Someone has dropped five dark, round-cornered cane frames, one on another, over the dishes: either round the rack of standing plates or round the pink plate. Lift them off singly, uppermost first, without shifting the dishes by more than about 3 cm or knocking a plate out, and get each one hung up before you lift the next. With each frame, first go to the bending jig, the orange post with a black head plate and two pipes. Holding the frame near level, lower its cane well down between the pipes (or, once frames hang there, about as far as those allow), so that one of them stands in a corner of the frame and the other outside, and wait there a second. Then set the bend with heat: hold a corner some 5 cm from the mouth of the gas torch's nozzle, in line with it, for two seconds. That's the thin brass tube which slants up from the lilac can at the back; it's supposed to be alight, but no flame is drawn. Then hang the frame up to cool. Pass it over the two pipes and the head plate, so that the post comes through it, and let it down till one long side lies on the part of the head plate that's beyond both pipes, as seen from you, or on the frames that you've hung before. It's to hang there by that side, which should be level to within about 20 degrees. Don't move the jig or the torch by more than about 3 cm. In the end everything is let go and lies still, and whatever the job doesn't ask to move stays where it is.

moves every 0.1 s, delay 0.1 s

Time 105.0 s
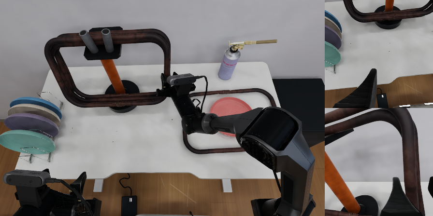C562 R497646362464514592591526532041 L426637274506566574600499492100

R534500464492498489500
R549511473487500483500
R560522480483502479500
R570531486480503477500
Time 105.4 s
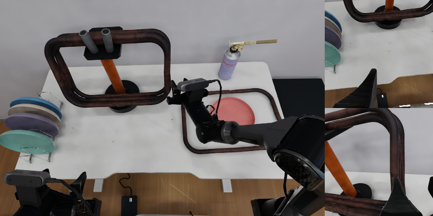C562 R508643352465524590593519532041 L426637274506566574600499492100

R575535487478504478500
R577537486477504480500
R577537484476503481500
R577536483475503484500
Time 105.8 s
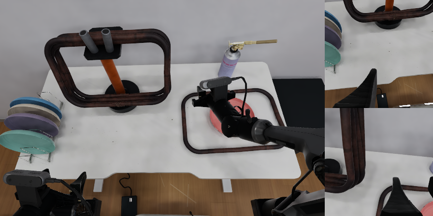C562 R533651350478548585597504523041 L426637274506566574600499492100

R576536482475504487500
R575535481474504491500
R573535480474504494500
R572534480475505499500
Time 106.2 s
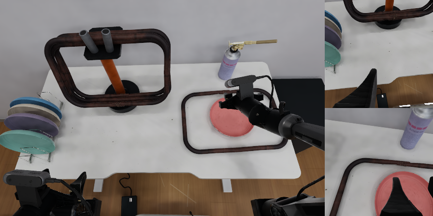C562 R559660346491570571599496516041 L426637274506566574600499492100

R570530482476504501500
R569530484478503506500
R568531484479503510500
R567531484483502514500
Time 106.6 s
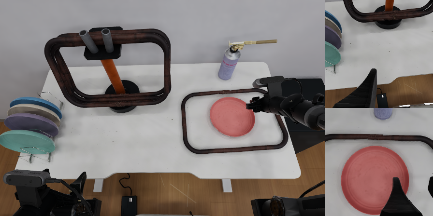C562 R584669342496585553600499509041 L426637274506566574600499492100

R565529485486501517500
R564528486491500520500
R563527487494498521500
R559525487499496521500
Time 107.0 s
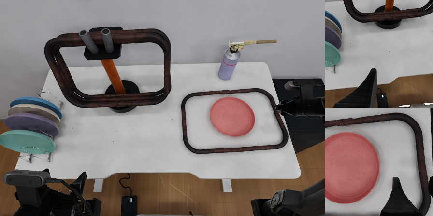C562 R610677339485590541599515503041 L426637274506566574600499492100

R555523487503495521500
R540518489505495517500
R526513491506496514500
R508507495504496509500
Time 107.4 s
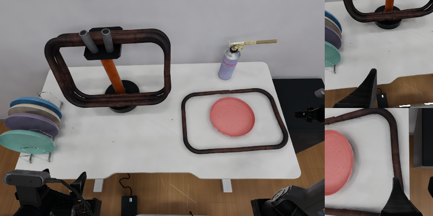C562 R630685336470585543595532505041 L426637274506566574600499492100

R497503498502497507500
R492500499501497505500
R491500499501498505500
R492501499501498504500
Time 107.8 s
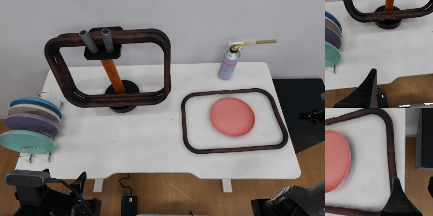C562 R633686335466583544594535507041 L426637274506566574600499492100

R492501498501498504500
R493501498500499504500
R495501498
R497501499
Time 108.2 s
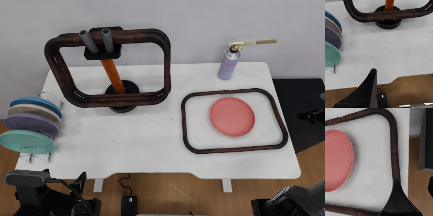C562 R631686335463582544593537508041 L426637274506566574600499492100

hold
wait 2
R498505503
R495511506
R489524514
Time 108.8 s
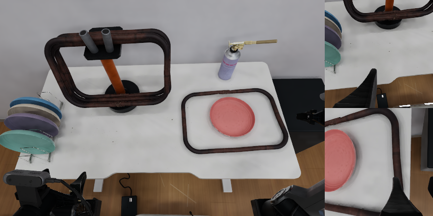C562 R631687335462581544592539508041 L426637274506566574600499492100

R485534521
R482540524500498498500
R482540523500498498500
R487533520500498497500
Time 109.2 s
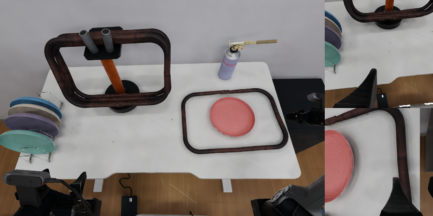C562 R625697340460581543591541507041 L426637274506566574600499492100

R492525518501499496500
R496518516501500496500
R497515514501500496500
R499511511501499497500
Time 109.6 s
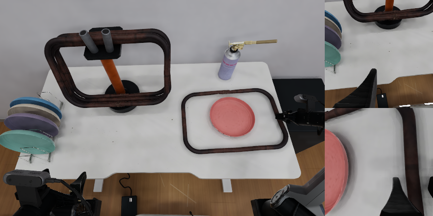C562 R621706344460581543591541507041 L426637274506566574600499492100

R500508508501499497500
R501504506501499497460
R501503505501499497460
R501502504500499497473
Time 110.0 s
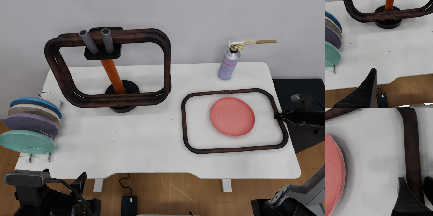C562 R620708346460581543591541507023 L426637274506566574600499492100

R501501504500498497483
R501501504500498497483
R502501504500499497483
R502501503
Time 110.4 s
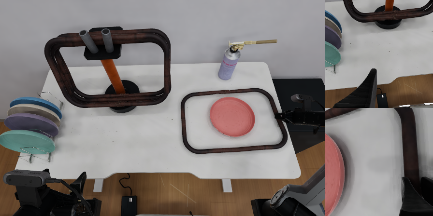C562 R620708346461581544591541507018 L426637274506566574600499492100

R503501501
R503501500
R503501500
R502496500
R501492500
R501478500501500500490
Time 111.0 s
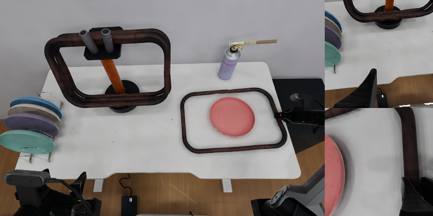C562 R620708347461581543591540508018 L426637274506566574600499492100

R500465499
R499449495
R494437489502501503490
R489428483503502506490
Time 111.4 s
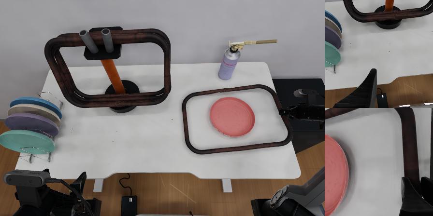C562 R622699348466583544594533510018 L426637274506566574600499492100

R484424478503503509490
R481422475504502510490
R479422474504502510490
R479426473504502509490
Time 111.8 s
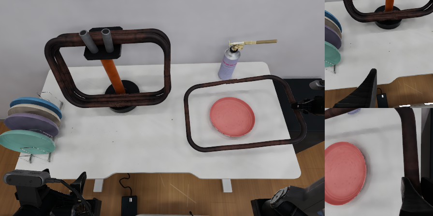C562 R622676343468581549594531511018 L426637274506566574600499492100

R479430474503502509490
R481445478502502509490
R482458482501502510490
R484475487500501509490
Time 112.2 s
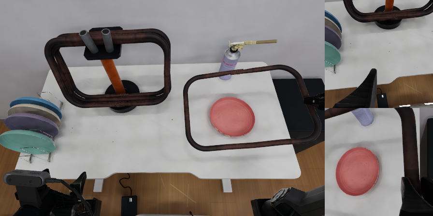C562 R620656337468579553595530511018 L426637274506566574600499492100

R486486491499501509490
R487492493499501509490
R488494494499501508490
R488493495499501508490
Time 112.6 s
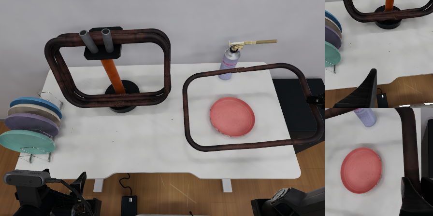C562 R620653336468578553594531511018 L426637274506566574600499492100

R488493495499501508490
R490494496499501507490
R493496497500501505490
R496498499501501503490
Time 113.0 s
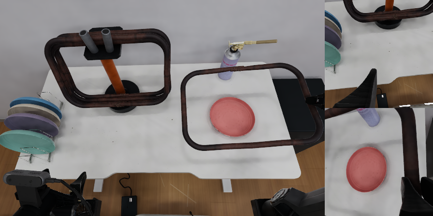C562 R617651334464577552593536510018 L426637274506566574600499492100

hold
hold
hold
hold
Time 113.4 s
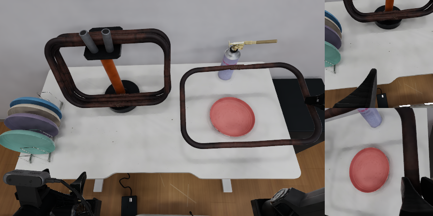C562 R617651334463576553592538509018 L426637274506566574600499492100

hold
hold
R495494498
R489488497499501499490
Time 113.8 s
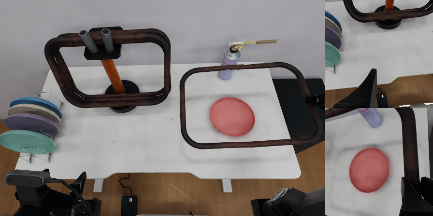C562 R617651334463576553592538510018 L426637274506566574600499492100

R475475493499503499490
R463465490499504499490
R451460487500504498490
R445459486500504498490
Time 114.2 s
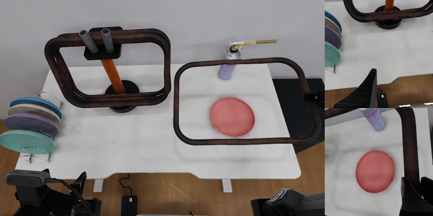C562 R609641332467576556593536507018 L426637274506566574600499492100

R441461488501503498490
R441463490501503499490
R440465493502502500490
R441467495503502501490
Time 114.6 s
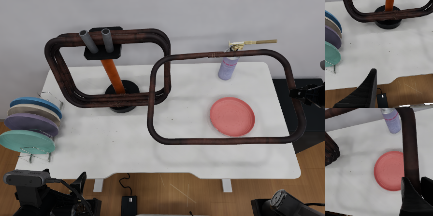C562 R588627328468575557593535507018 L426637274506566574600499492100

R441469499503501504490
R441470502503500506490
R444471512502500506490
R447469520503501506490
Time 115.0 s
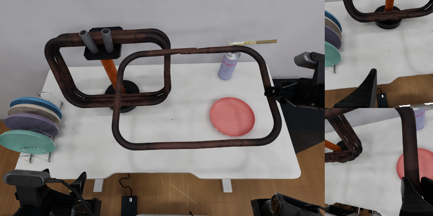C562 R565619324460574555591541511018 L426637274506566574600499492100

R456469535504503504490
R462472547505504503490
R472476558505505501490
R480478563506505500490
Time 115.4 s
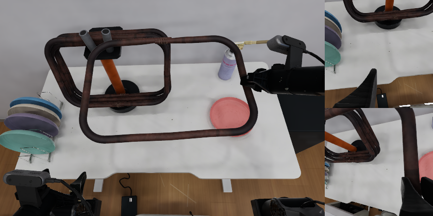C562 R549612331455573552588545513018 L426637274506566574600499492100

R490481565507505500490
R496483564508504500490
R499488555507503500490
R501491545506503499490
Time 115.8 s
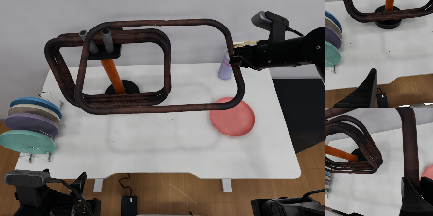C562 R545611347456574552589545511018 L426637274506566574600499492100

R502498530503503497490
R503503518500503496490
R502506510499503496490
R501508506500503497490
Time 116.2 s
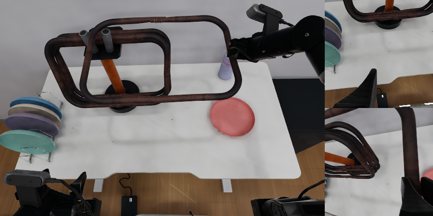C562 R545613354459577549590543508018 L426637274506566574600499492100

R499503506502502498490
R499501507503502499490
R499497509504502499490
R500495510505502499490
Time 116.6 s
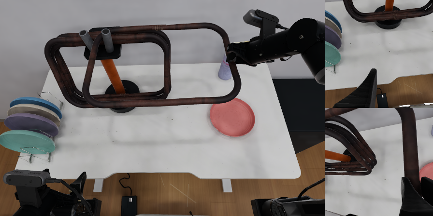C562 R545617352461579546591541506018 L426637274506566574600499492100

R500494510505502499490
R500494510505502499490
R501494510505501499490
R501494510506501499490
